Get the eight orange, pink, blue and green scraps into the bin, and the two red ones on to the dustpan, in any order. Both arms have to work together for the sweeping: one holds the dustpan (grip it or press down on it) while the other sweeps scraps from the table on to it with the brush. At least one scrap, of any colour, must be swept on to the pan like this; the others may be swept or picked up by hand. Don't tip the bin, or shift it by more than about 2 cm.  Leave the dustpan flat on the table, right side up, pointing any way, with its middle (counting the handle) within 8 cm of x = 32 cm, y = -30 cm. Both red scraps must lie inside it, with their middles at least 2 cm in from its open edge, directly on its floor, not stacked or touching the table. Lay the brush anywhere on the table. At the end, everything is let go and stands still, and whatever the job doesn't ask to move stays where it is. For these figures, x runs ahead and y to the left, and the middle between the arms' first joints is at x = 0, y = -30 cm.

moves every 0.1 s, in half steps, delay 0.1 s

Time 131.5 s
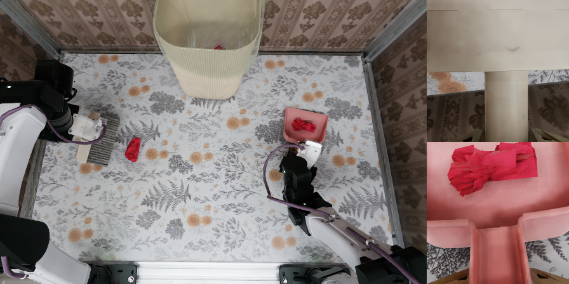C575 R567681292524557579597492476025 L398656302458591502489497401020

R391440507525420514490 L500504496
R389440505525420514490 L500504496
R389438505525420514490 L500506496
R389436503525420514490 L500504496
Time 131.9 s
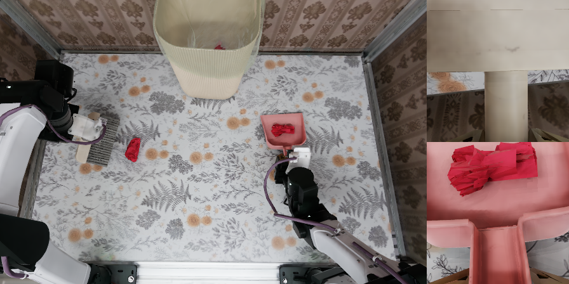C575 R557682289499559581600495505025 L398656302458591502489497401020

R387434505525420516490 L500504496
R389434503527420517490
R391434504527420517490
R391432507527420517490
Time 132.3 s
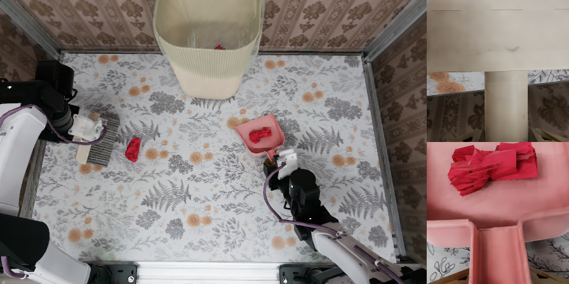C575 R544681286468559574592500539025 L398656301458591501489496401020

R390432511527420517490
R390434515525418516490
R392442512521418514490
R395452502519418514490
